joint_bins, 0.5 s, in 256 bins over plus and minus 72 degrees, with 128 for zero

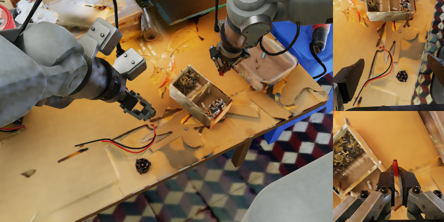R joints 16 46 -68 98 151 -8 71, 508 -179 92, 20 -8 -98, -35 -94 0, 10. L joints -70 -48 121 -114 -90 19 18, 430 91 225, 16 -44 -88, -94 -34 0, 79. Camera 29 231 845, 48 -25 -84, -45 -89 0

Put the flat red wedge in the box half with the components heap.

117 136 128 126 120 137 127 0 128 128 128 128 128 128 128 204
